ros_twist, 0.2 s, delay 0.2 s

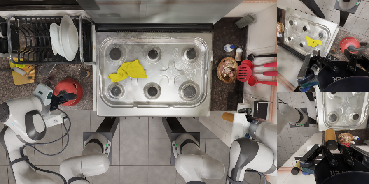R 268 -451 411, -1 5 -100, 100 -5 -1, 43. L 355 365 362, 0 -35 -94, -36 87 -33, 87. Camera 507 18 1372, -11 0 -99, 0 -100 0

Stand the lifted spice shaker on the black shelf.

right_twist: {linear: {x: -0.033, y: -0.126, z: 0.021}, angular: {x: -0.47, y: 0.00, z: 0.04}}
right_gripper: {position: 0.003}
left_twist: {linear: {x: -0.022, y: 0.147, z: 0.010}, angular: {x: 0.38, y: -0.17, z: 0.12}}
left_gripper: {position: 0.088}
